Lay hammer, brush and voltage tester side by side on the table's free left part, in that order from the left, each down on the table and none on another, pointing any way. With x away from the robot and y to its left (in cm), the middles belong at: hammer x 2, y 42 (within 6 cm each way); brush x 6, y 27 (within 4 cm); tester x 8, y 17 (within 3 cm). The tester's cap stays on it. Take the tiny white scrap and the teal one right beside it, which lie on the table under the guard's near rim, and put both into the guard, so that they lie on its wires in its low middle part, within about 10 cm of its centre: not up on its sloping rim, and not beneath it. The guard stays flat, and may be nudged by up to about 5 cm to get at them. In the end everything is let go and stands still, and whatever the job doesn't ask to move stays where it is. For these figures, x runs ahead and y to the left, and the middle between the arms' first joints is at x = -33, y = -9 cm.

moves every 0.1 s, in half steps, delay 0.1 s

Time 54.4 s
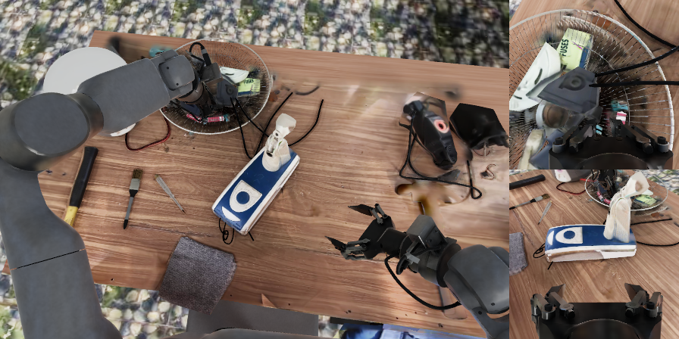C568 R544691300446570546565499576086e627634186 L471728395523593528531520407020e420605306

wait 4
L498492498
L497484494
L492458485
L487442476
L479422460502500500512
L471414445502502500512
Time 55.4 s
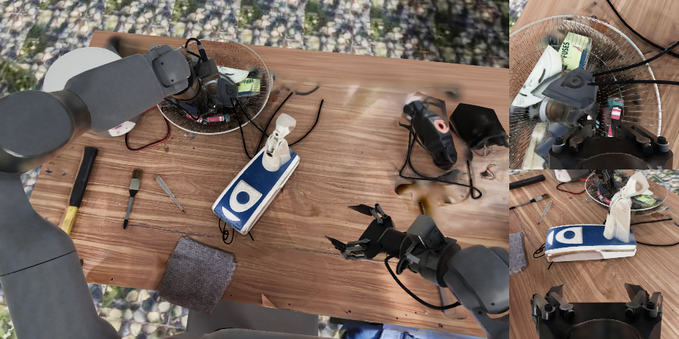C568 R544691300446570546565499576086e627634186 L468718390523593528531520407022e415598301

L460412429500502500534
L455414421500500500528
L458430423500500500540
L461442432500502500527e460442429
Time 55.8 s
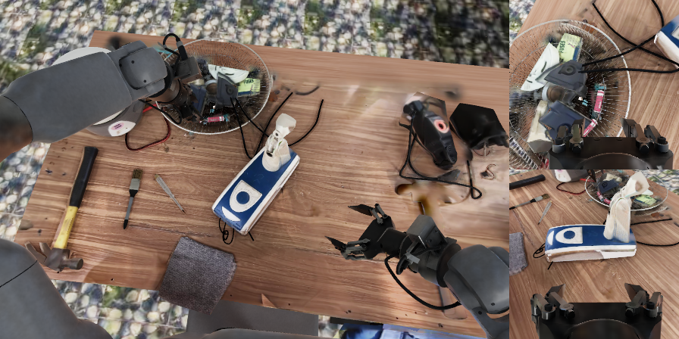C568 R544691300446570546565499576086e627634186 L460701376523593528531520407062e405586289

L471462449500502500525e483454448
L479472466500500500513
L490488483500500500507
L497494494
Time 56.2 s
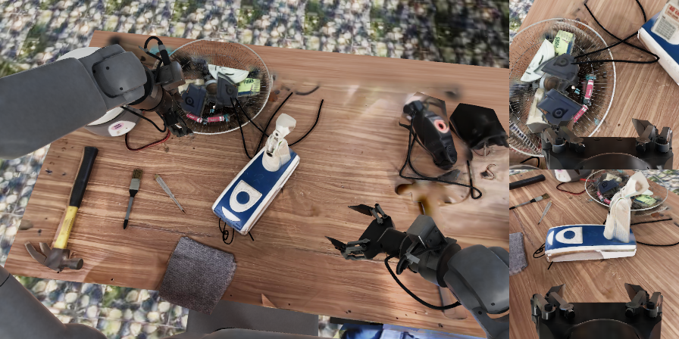C568 R544691300446570546565499576086e627634186 L456696369523593528531520407087e400579281

hold
hold
hold
hold
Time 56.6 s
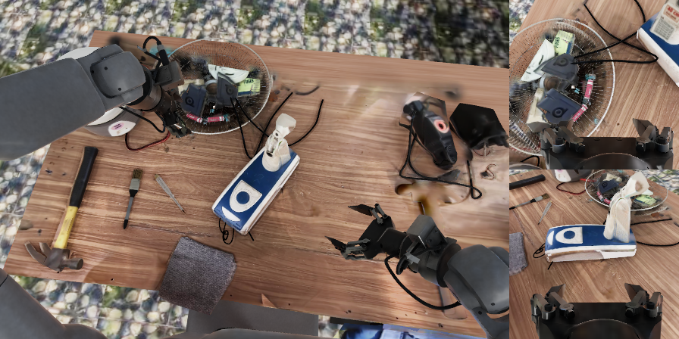C568 R544691300446570546565499576086e627634186 L456696369523593528531520407087e400579280

hold
hold
hold
hold
